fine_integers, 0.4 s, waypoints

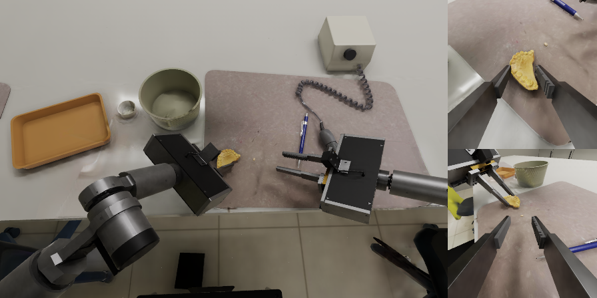R 458 -189 55, 40 80 -45, 88 -48 -8, 33. L 481 -54 22, 43 -51 -75, -77 -63 -1, 37. Camera 269 -41 555, 41 -3 -91, -4 -100 1
45830,-18864,5514,-19775,-11113,-11493,3332,48098,-5366,2185,24268,-11546,9322,3669

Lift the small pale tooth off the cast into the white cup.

45828,-18867,5492,-19779,-11115,-11489,3280,48138,-5376,1888,24319,-11546,9256,3001
